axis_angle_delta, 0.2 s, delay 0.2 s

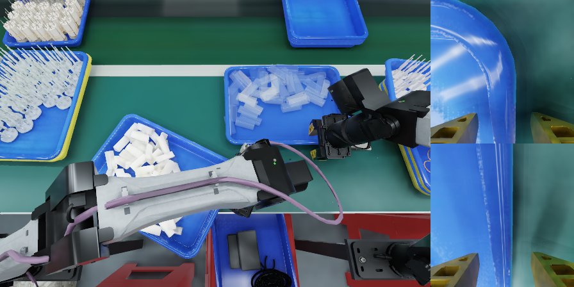R 268 -254 28, 19 17 -97, -98 -2 -19, 41. L 142 -17 18, 10 25 -96, -46 -85 -26, 41. Camera 57 1 565, 36 0 -93, 0 -100 0

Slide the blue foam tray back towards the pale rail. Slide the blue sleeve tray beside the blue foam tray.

right position: 0.3 0.5 0.2; rotation: 0.93 -0.38 0.01 1.8; gripper: 4.2
left position: 0.4 -0.6 1.3; rotation: -0.98 -0.20 -0.03 3.1; gripper: 4.2
